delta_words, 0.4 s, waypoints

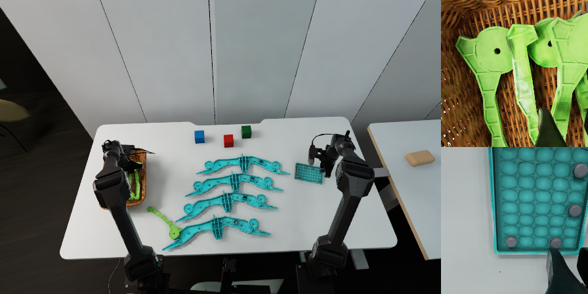R 469 1052 580, 1 100 1, 25 -2 97, 20. L -446 1040 553, -3 100 0, 100 3 -4, 31. Camera 1095, -1 83 56, 100 2 0

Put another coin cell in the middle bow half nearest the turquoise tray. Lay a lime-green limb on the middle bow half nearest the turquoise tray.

R left 3 down 23 near 3 tipaway 0 open 1 L down 15 tipaway 0 open 1
